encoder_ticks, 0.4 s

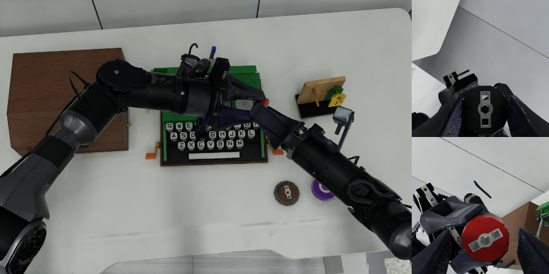R joints 12 74 -26 -43 -53 92, 318 -130 287, 73 69 1, 32 -33 -89, 55. L joints -30 115 -94 -80 60 -20, 334 -111 288, -6 -96 -28, 47 -28 84, 37. Camera 23 -17 946, 37 -2 -93, -7 -100 0
2188,2894,1750,1555,1445,3095,55,1711,3360,973,1137,2729,1826,37

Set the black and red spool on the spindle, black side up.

2137,2850,1785,1503,1429,3129,57,1734,3352,976,1160,2745,1828,27
